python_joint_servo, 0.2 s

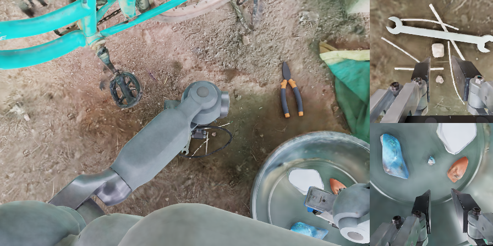R joints 38 69 -146 121 82 -21 29, 248 -308 172, 14 -20 -97, 99 -6 15, 26. L joints 55 -83 -1 -79 -106 -40 -78, 365 86 45, 1 0 -100, 97 24 1, 24. Camera 100 46 1192, 23 7 -97, 29 -96 0
right.servo_j([0.662, 1.209, -2.553, 2.111, 1.435, -0.369, 0.509])
right.gripper.move(0.026)
left.servo_j([0.951, -1.451, -0.019, -1.376, -1.858, -0.705, -1.367])
left.gripper.move(0.024)

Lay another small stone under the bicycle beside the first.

right.gripper.move(0.027)
left.servo_j([0.952, -1.474, -0.035, -1.301, -1.884, -0.678, -1.296])
left.gripper.move(0.025)
